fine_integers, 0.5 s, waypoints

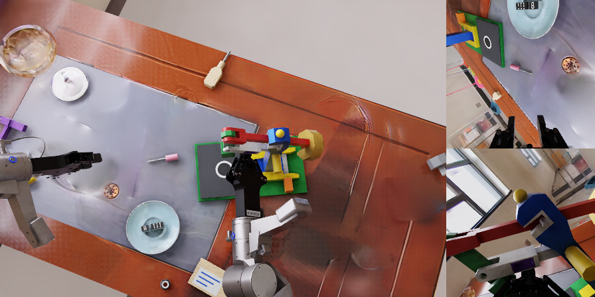R 447 27 152, 93 37 0, 28 -68 -68, 0. L 320 314 136, 51 -50 -70, -35 61 -71, 31. Camera 149 -37 1093, 29 11 -95, 35 -94 0
44749,2683,15237,-17724,3293,-15246,0,31980,31412,13590,-7720,24781,-9680,3132

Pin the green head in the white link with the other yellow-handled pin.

44748,2686,15242,-17720,3294,-15248,0,27400,42011,9066,3005,27788,-4001,3208
